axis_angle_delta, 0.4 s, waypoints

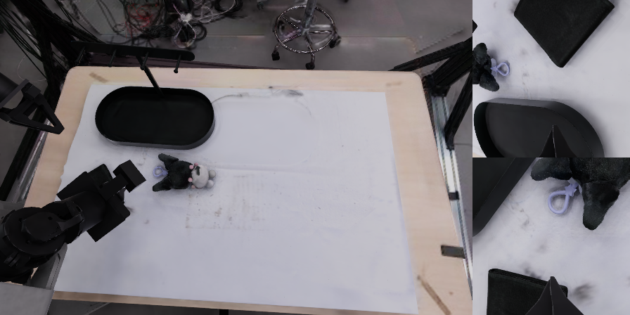R 439 -87 79, 25 40 -88, 20 -91 -35, 0. L 374 87 115, 30 -51 -81, -61 55 -57, 0. Camera 620 -282 555, 12 31 -94, 89 -44 -3

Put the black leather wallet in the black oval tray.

right position: -5.6 -2.2 -0.5; rotation: 0.66 0.63 -0.41 6.5
left position: -1.8 -3.6 -3.0; rotation: 0.54 -0.32 -0.78 26.1
